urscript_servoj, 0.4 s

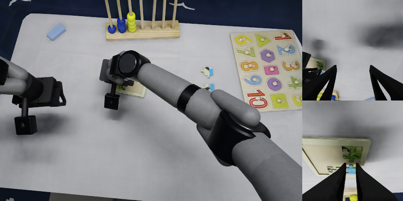R joints -46 -14 -62 -47 -71 -21 -64, 506 136 20, 27 -4 -96, 18 98 1, 17. L joints -36 70 -34 -97 -63 -75 -33, 381 311 124, -1 -17 -98, 0 98 -17, 60. Camera 163 34 777, 33 1 -94, 1 -100 -1
servoj([-0.7949, -0.2530, -1.0806, -0.8156, -1.2357, -0.3749, -1.1211]) # right
rq_move(206) # right
servoj([-0.6347, 1.2236, -0.5942, -1.6942, -1.0930, -1.3165, -0.5699]) # left
rq_move(85) # left

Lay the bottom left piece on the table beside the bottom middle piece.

servoj([-0.7788, -0.2688, -1.0821, -0.8016, -1.2527, -0.3614, -1.1265]) # right
rq_move(204) # right
